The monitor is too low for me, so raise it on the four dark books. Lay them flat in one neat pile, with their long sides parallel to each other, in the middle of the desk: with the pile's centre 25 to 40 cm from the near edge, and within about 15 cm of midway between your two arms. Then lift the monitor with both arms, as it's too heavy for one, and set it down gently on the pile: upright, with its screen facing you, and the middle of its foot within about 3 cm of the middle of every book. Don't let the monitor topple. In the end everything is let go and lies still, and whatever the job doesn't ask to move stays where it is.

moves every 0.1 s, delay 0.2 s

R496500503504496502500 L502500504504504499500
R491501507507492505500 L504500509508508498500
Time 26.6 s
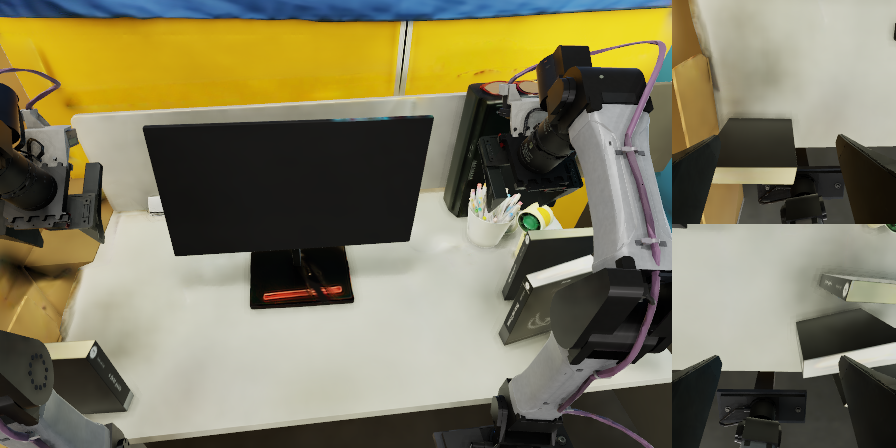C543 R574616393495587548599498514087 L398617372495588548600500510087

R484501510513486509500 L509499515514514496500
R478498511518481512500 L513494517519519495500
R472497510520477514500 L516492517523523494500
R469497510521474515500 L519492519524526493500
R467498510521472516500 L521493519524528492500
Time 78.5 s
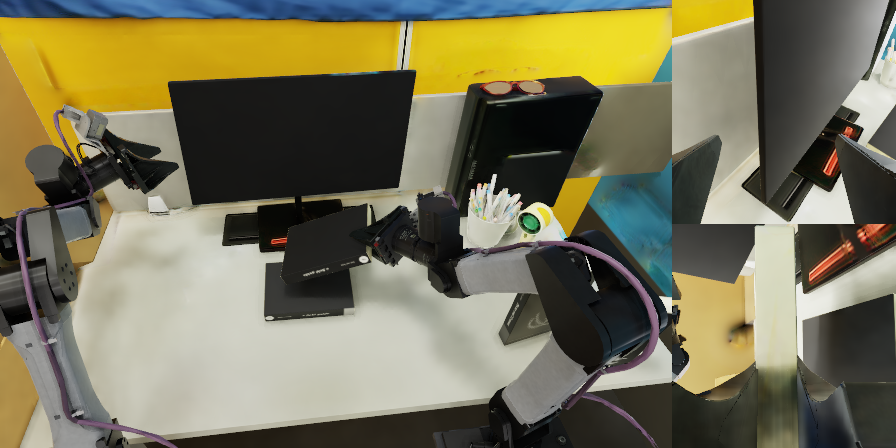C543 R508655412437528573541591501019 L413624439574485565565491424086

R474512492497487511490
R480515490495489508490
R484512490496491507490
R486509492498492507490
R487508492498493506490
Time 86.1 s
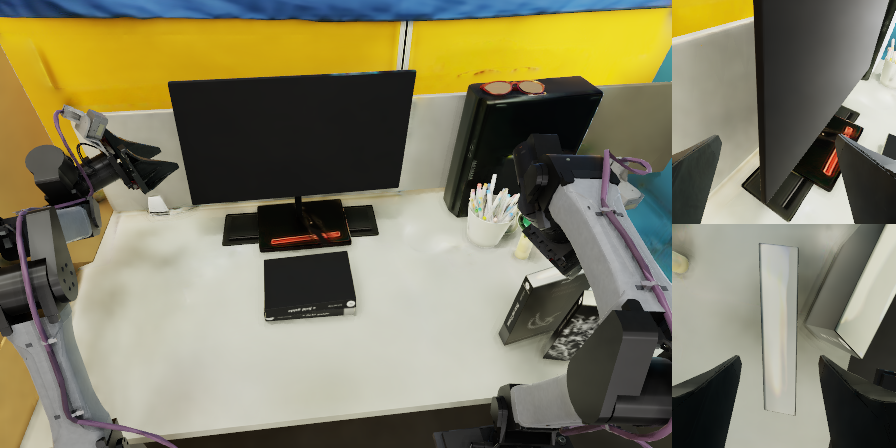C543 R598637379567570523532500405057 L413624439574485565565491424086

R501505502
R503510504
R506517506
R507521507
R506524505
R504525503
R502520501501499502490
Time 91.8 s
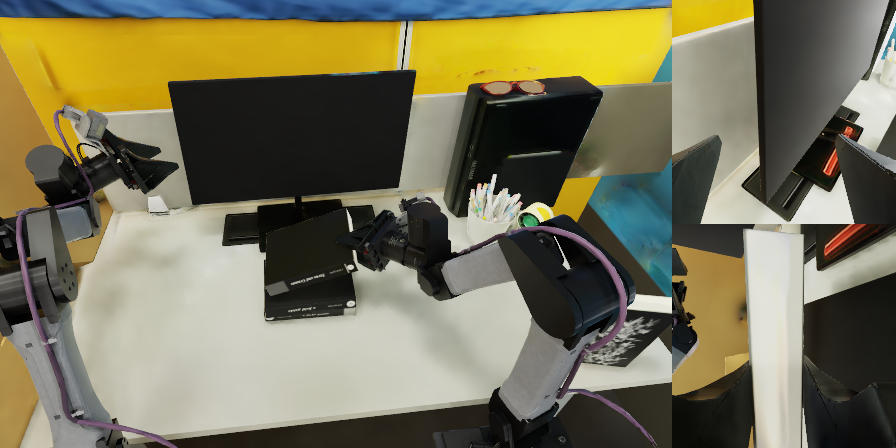C543 R502658410428524565535594503029 L413624439574485565565491424086

R488503494498495506490
R489502494498495506490
R490501495498496505490
R490501495498496505490
R490498495499496505490
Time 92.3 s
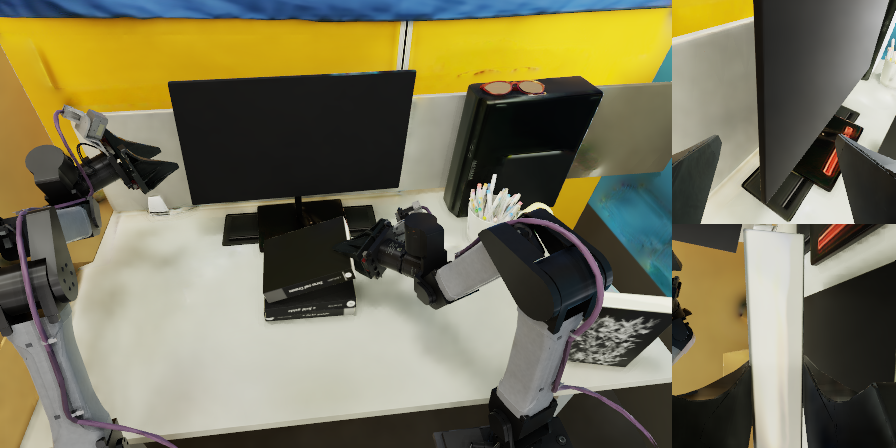C543 R500663410427523564533594503029 L413624439574485565565491424086

R490497496499496505490
R491498495499496505490
R491498495499496504490
R491497495498496504490
R491497495499496504490
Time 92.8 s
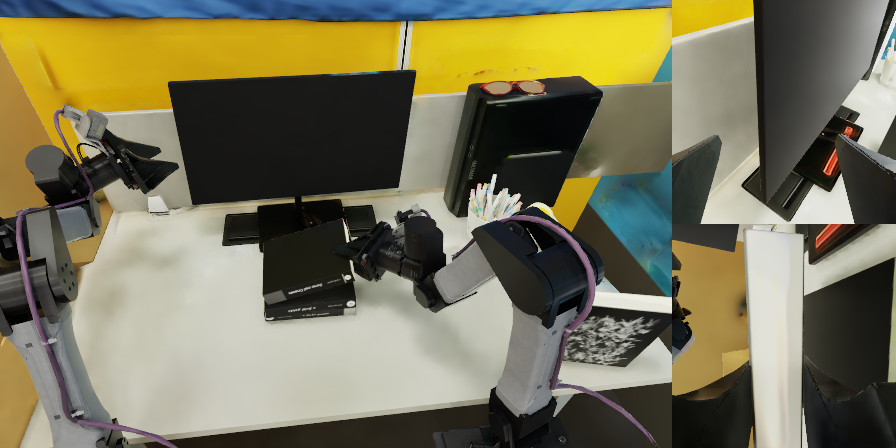C543 R500665410426522564531595504029 L413624439574485565565491424086

R491497495499496504490
R491497495498496503490
R492496495498497503490
R494495497499497503490
R497495500
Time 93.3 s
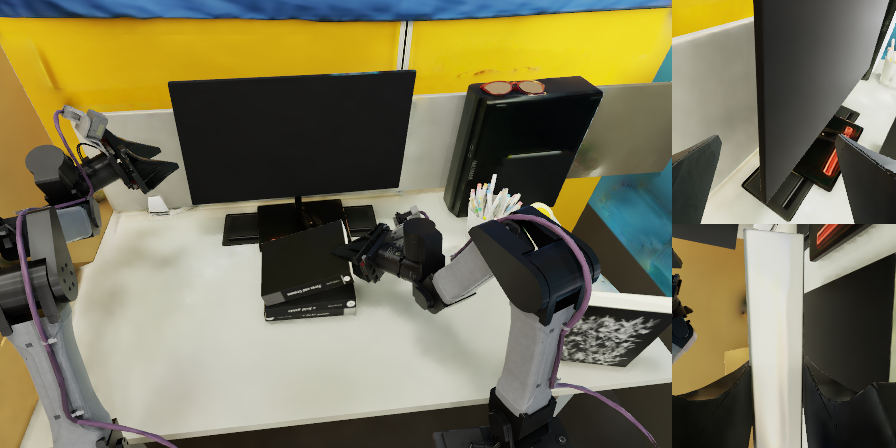C543 R499665409425521563530595503029 L413624439574485565565491424086

R499496502
R500495503
R500495504
R500496504
R500496504
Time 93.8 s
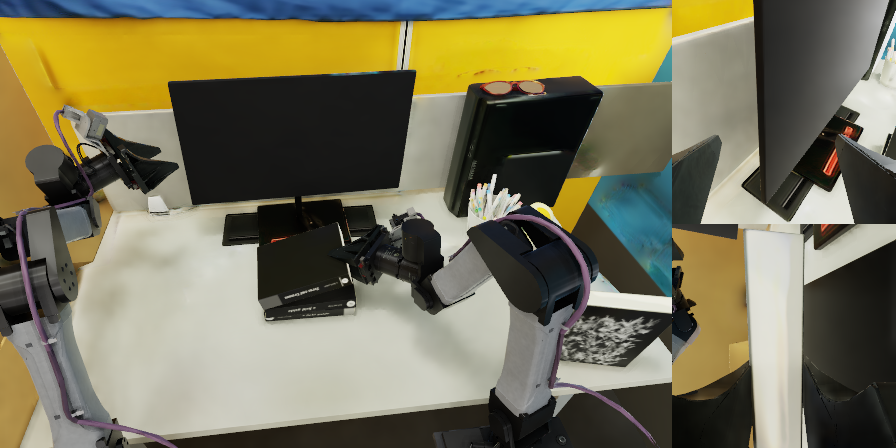C543 R498665408423521560528596502029 L413624439574485565565491424086

R500496503
R500497503
R499499503
R499501502
R500505501
R501507500
R502506500500501497522
R502505499500501494522
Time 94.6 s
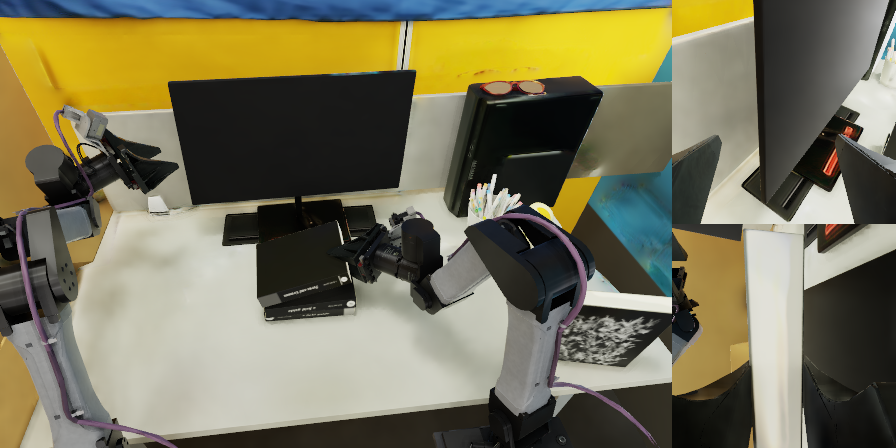C543 R498665408423520561527596504029 L413624439574485565565491424086

R504504499501501490534
R507503500503501487516
R509498501507500485518
R512498502509500485510
R519501503509501485506
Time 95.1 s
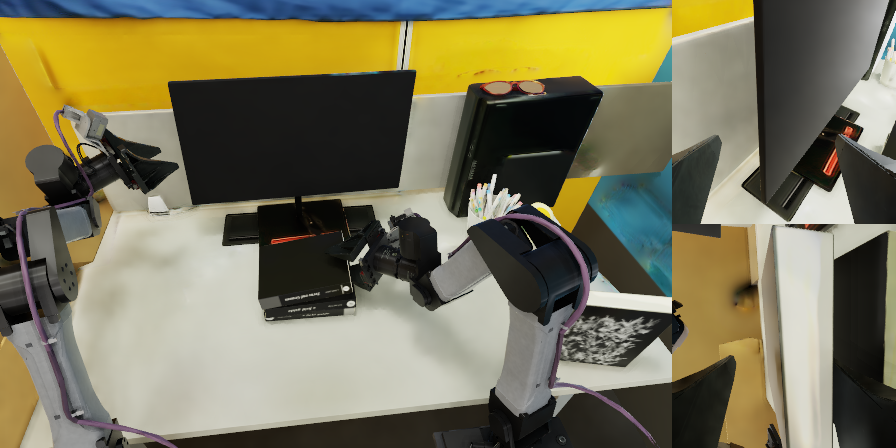C543 R498668408424528559534594499067 L413624439574485565565491424086

R525505504508501485500
R535501503505505486500
R543496500503508486500
R552487493499513485500
R559487487495518483500
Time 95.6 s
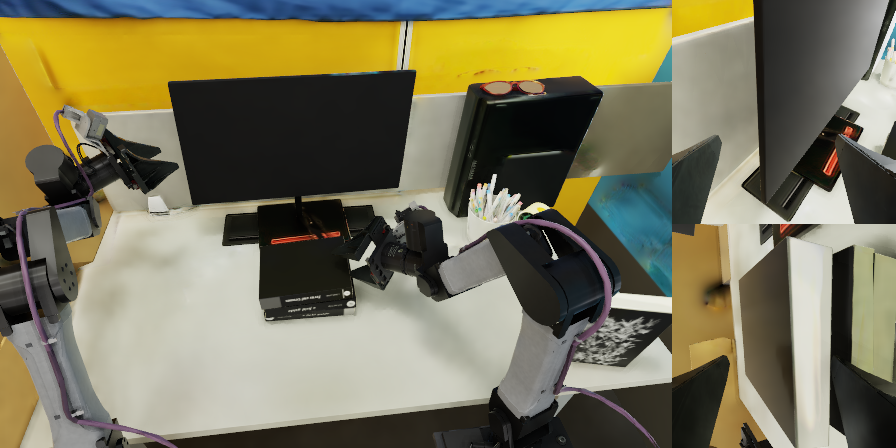C543 R505668408429537560547588501075 L413624439574485565565491424086

R565489483492523482500
R568490483491526481500
R571488484491529480484
R572483486491530480484
R574480485490531480488
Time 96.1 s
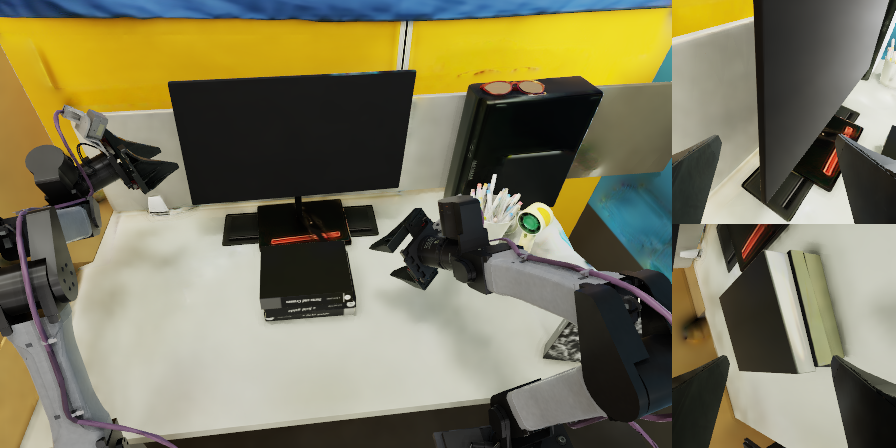C543 R526659401452556567559578477072 L413624439574485565565491424086

R575480483489531479500
R576481481489531479500
R577482479488531479500
R578483475487531479500
R577483473486531478500
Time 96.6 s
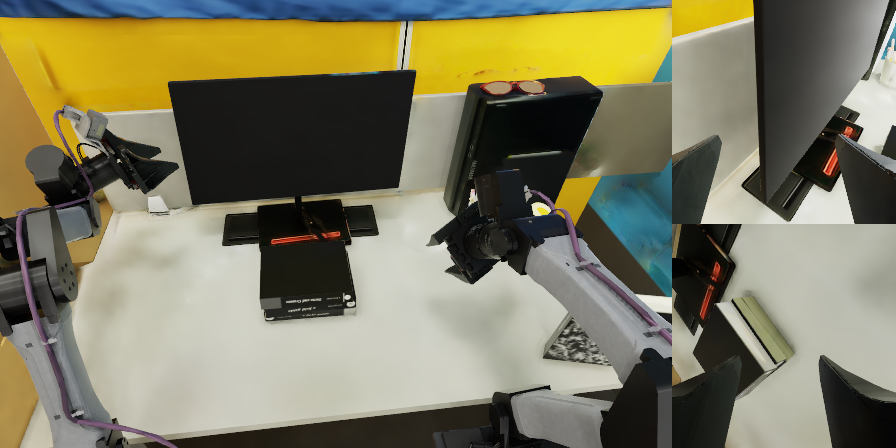C543 R552648393492574566558558443057 L413624439574485565565491424086

R576485471486530478500
R576487469484530478500
R576492466482530479500
R575493465481530479500
R574497463480529479500
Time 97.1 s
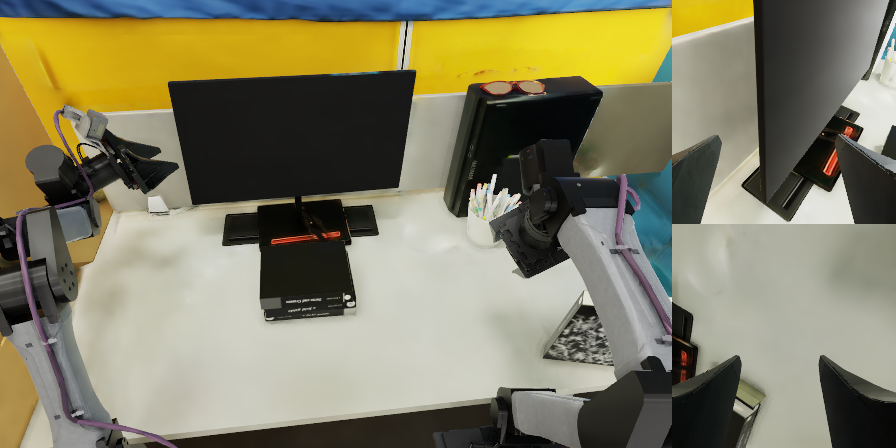C543 R579638383531582549538536415057 L413624439574485565565491424086

R574499460479529479500
R570504459479527480500
R566507458479526481500
R552508463480520485500
R540507469482515488500
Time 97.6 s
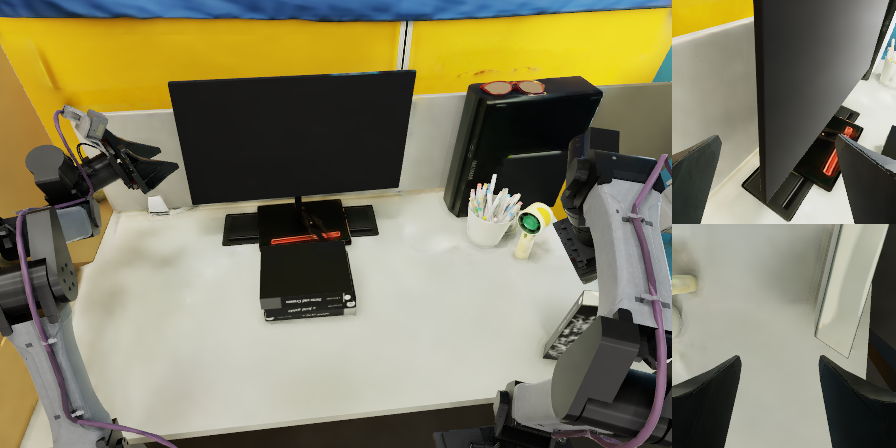C543 R606635373560578516506516401057 L413624439574485565565491424086

R524506477486509491500
R514504482489505494500
R508503484490502495500
R506504485491502496500
R505505486491501497500
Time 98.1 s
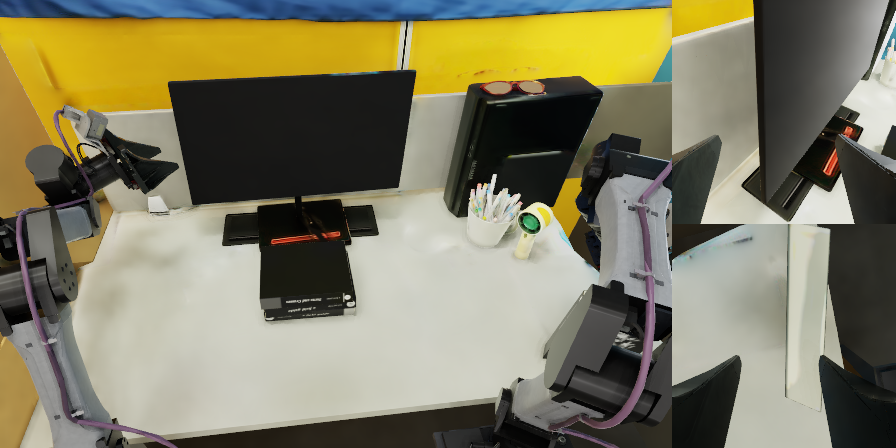C543 R617636368568573499491507401057 L413624439574485565565491424086

R504505486491501497500
R503506487491501498500
R501507489492500500500
R500507492494500501500
R499505495496499501500
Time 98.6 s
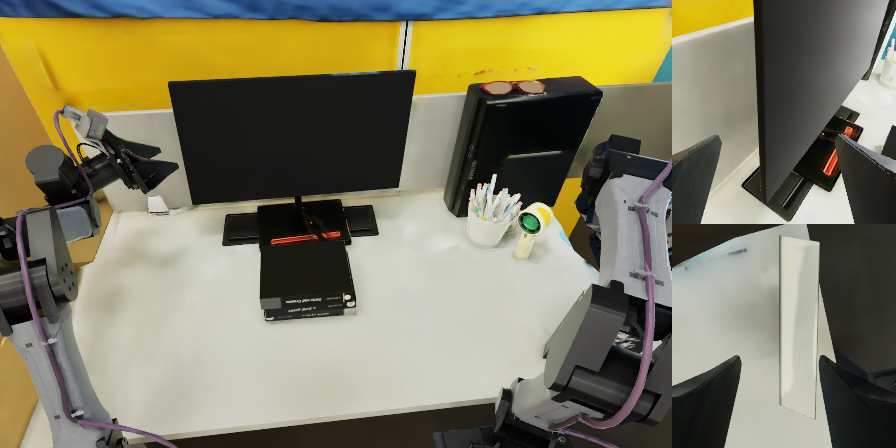C543 R619636366571570495489504401057 L413624439574485565565491424086

R499503497
hold
hold
hold
R502505500
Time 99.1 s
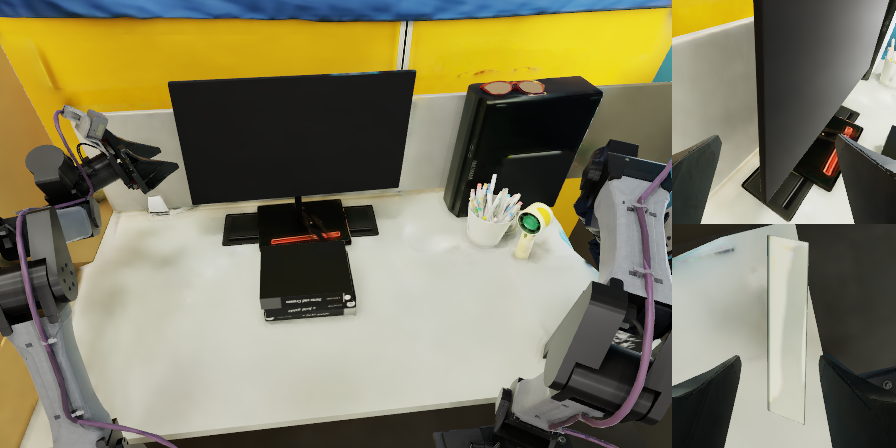C543 R619637365571570492490499401057 L413624439574485565565491424086

R505509501
R507516502501501500500
R508519504
R507523503
R506524502
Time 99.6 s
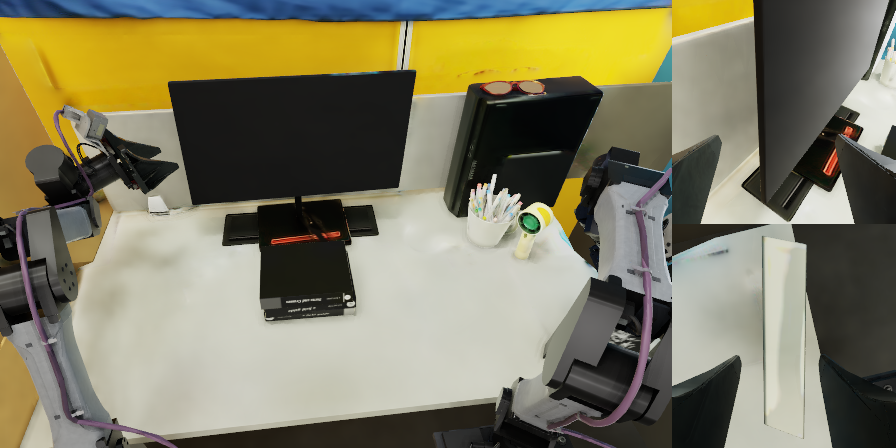C543 R621641364570570490489498401057 L413624439574485565565491424086

R503520502502499501490
R501515502502499501490
R500508504503499500490
R499504504504499500495
R499500505504499500460
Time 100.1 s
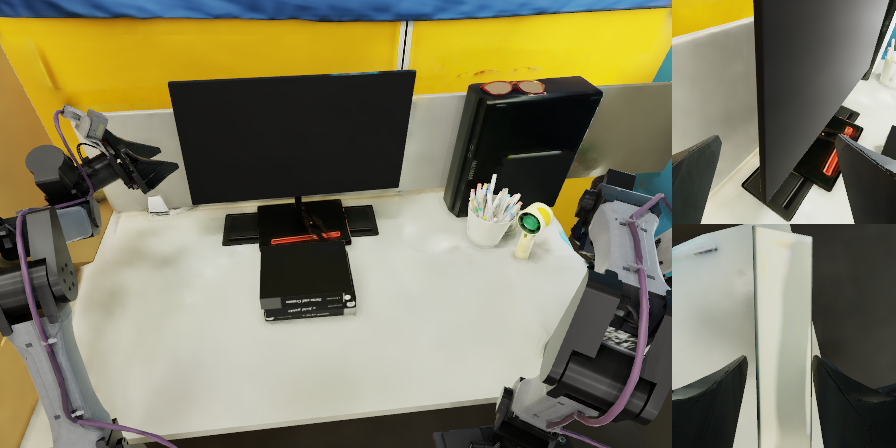C543 R623651363570570488488496401046 L413624439574485565565491424086

R499498505504499500460
R499497504504499500473
R499497503503499500474
R499497503503499500474
R499497503503499500474
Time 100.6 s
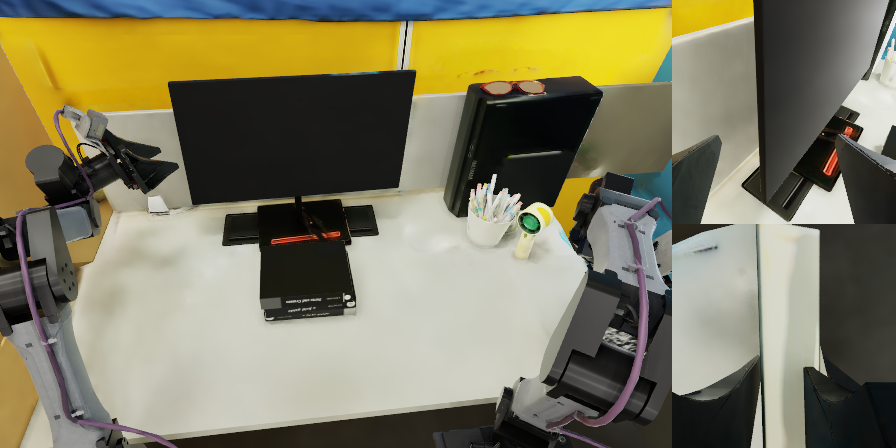C543 R623652364570570489488497401027 L413624439574485565565491424086

R498492504503499500490
R498488504503499500490
R494481507505497500490
R490473511508494500490
R482469518512489499490
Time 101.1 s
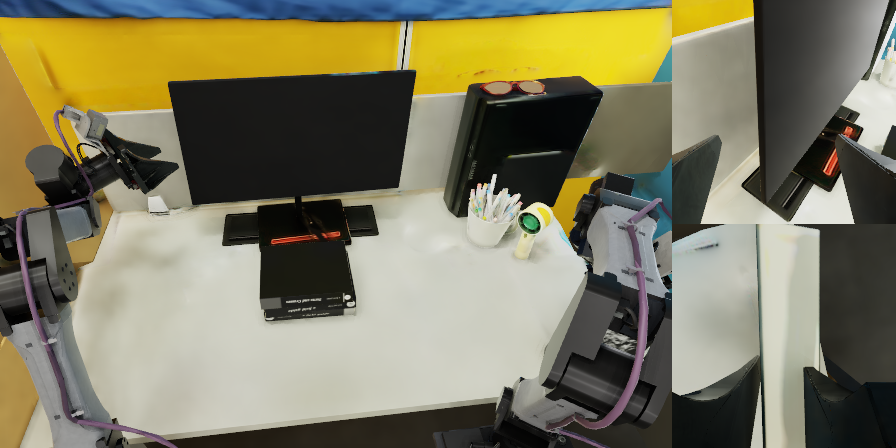C543 R622652364570571490489497401027 L413624439574485565565491424086

R477466525516485498490
R471467527517482499490
R469470527517481499490
R466473528518481500490
R465476529518481501490
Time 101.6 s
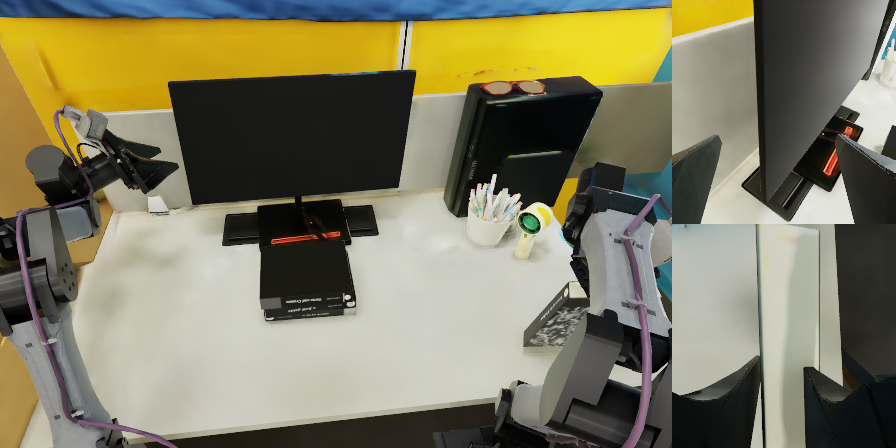C543 R612646368567574511506509401027 L413624439574485565565491424086

R464479527517481503490
R463483526515481504490
R461485525514481506490
R460485525515480507490
R460484524515480508490
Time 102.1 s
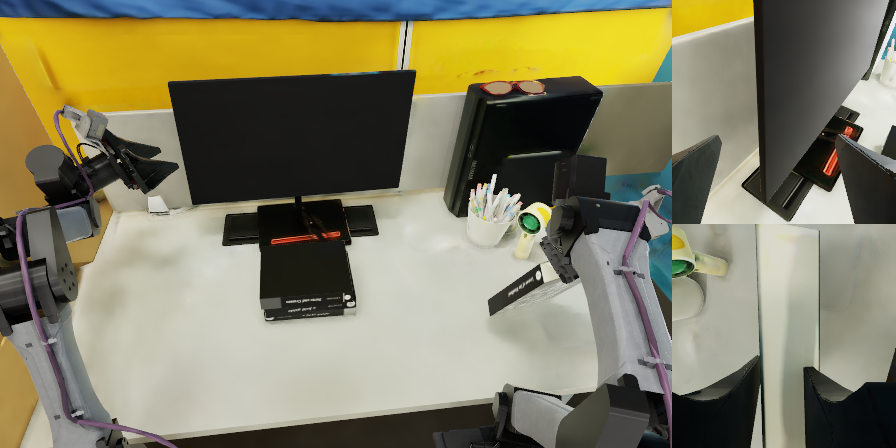C543 R598638378557570543532530410027 L413624439574485565565491424086

R459482523514480509490
R457482523514479510490
R456481524514479511490
R454481522514478512490
R452481521513478513490
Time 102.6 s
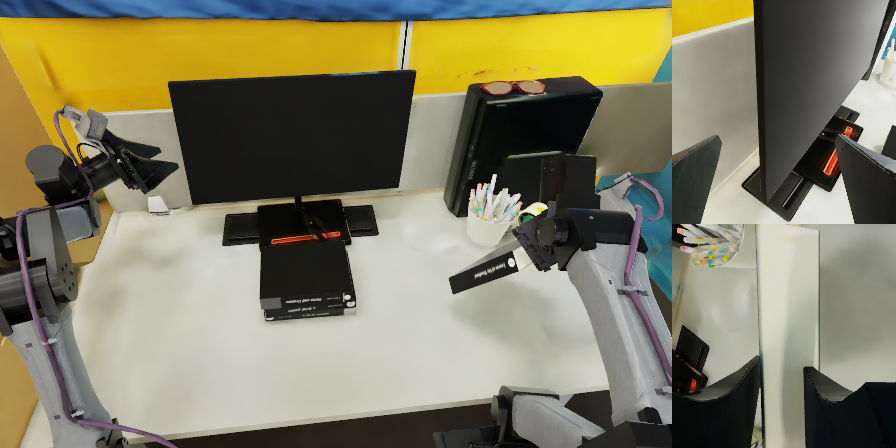C543 R584634387537565567549548427027 L413624439574485565565491424086

R449482519512477514490
R447483519512477515490
R460486513508483512490
R459489511507484513490
R455489514508483514490
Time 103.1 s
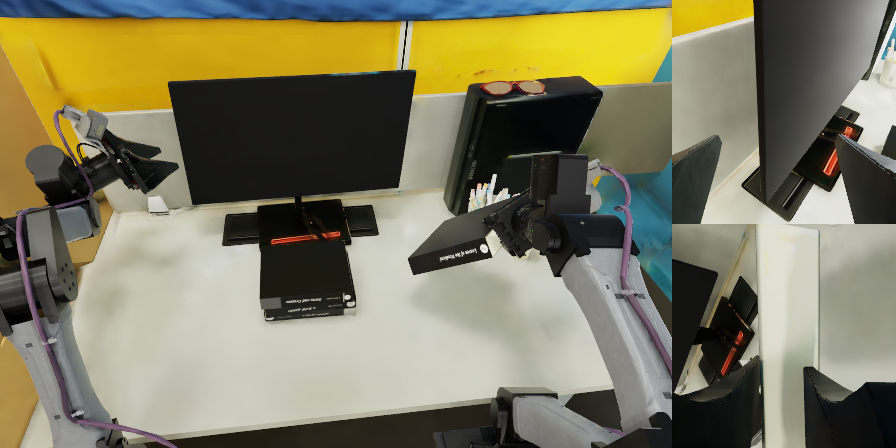C543 R568630394509557582558564449027 L413624439574485565565491424086

R460490512507485513490
R456492510505484514490
R453493511505484515490
R456492511505485514490
R454496508503485514490
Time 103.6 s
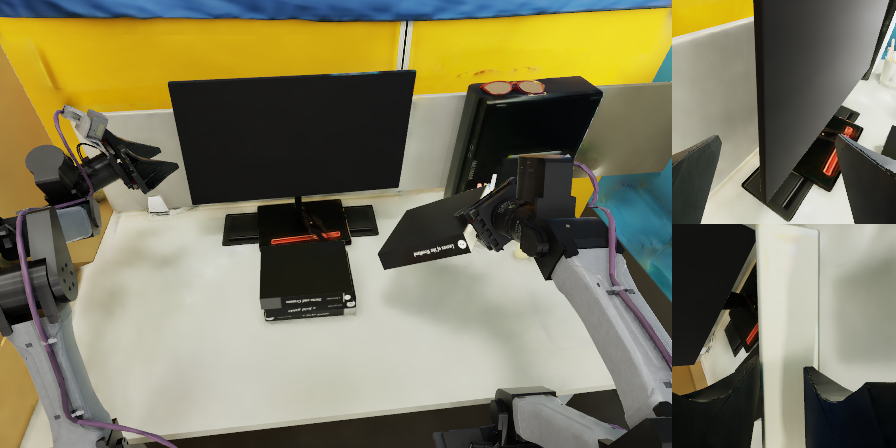C543 R556629399489550586559573465027 L413624439574485565565491424086

R452497508503484515490
R453497507503485515490
R452500505502484515490
R450502505502484515490
R448502505501484514490
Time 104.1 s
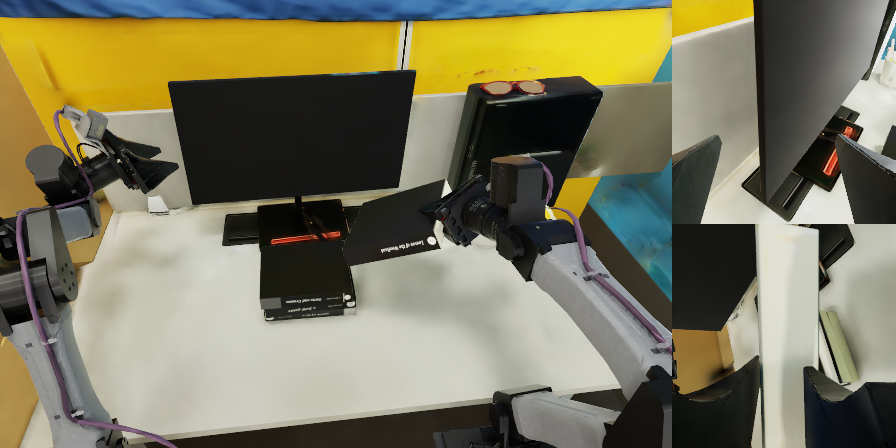C543 R541631403468542585555581480027 L413624439574485565565491424086

R448506503500484514490
R449507503500484514490
R450508502499484514490
R463504499498487511490
R463505498498487511490
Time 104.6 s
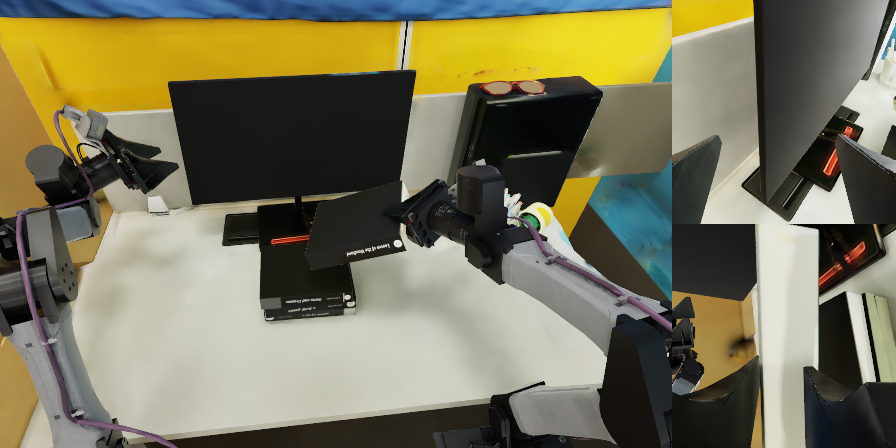C543 R521637408447533578546588495027 L413624439574485565565491424086

R459505499500487512490
R452509500499485513490
R464509496496488510490
R468513495496489509490
R470510497499490510490
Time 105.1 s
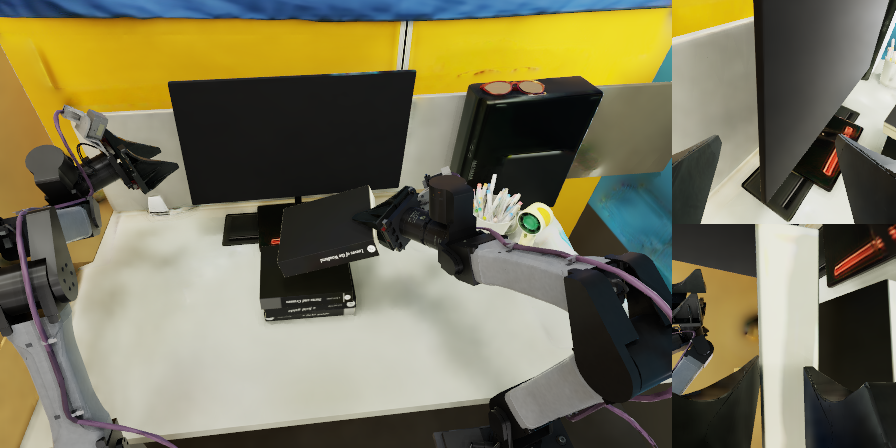C543 R510642409435527571540592501027 L413624439574485565565491424086

R470510498498490510490
R477516495496491508490
R483514494496493507490
R486509495497494506490
R487505495498495506490
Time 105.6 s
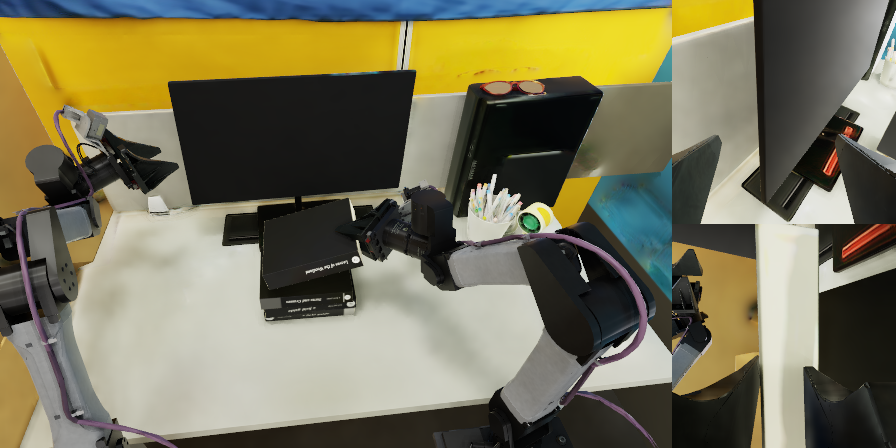C543 R502651410428523565534594504027 L413624439574485565565491424086

R488502495498495506490
R489502495498496505490
R490502495498496505490
R490502495498496505490
R490501496498496505490
